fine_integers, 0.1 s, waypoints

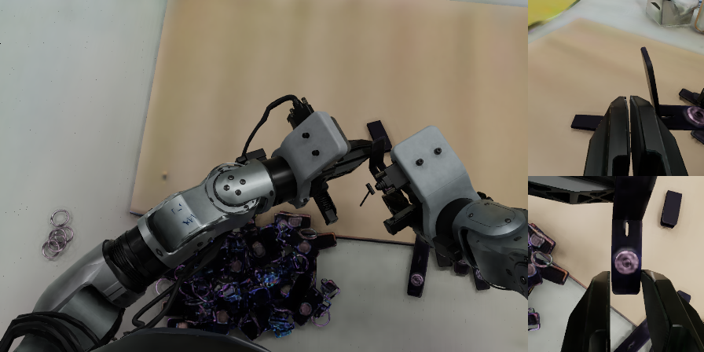R 311 -134 117, 47 38 -80, 63 -78 0, 17. L 357 -96 121, 52 -82 -24, -84 -54 1, 2. Camera 108 -15 695, 33 5 -94, 15 -99 0
31112,-13447,11739,-26365,-9267,-8826,1732,35740,-9555,12121,18396,-9951,14349,172

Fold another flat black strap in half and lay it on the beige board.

31121,-13457,11739,-26373,-9156,-8851,0,34858,-10136,13763,18111,-9752,14612,140
